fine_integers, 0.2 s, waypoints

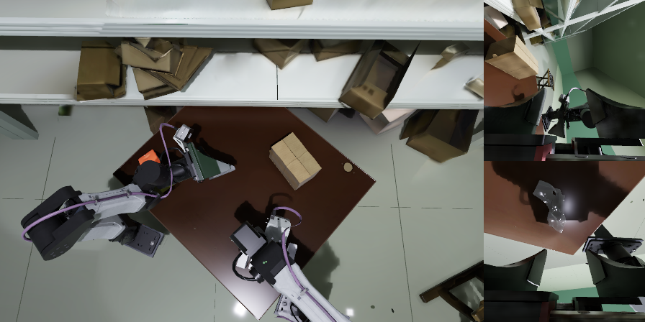R 74 -118 105, 13 -2 -99, 9 -100 4, 87. L 269 72 232, 66 -73 17, -27 -2 96, 87. Camera 73 -57 1039, 27 12 -96, 39 -92 0
7401,-11807,10504,31027,1371,1937,8672,26949,7210,23214,13952,3747,7824,8665

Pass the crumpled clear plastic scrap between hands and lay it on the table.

7587,-11292,11245,31253,1366,2127,8688,26949,7210,23214,13929,3731,7839,8700
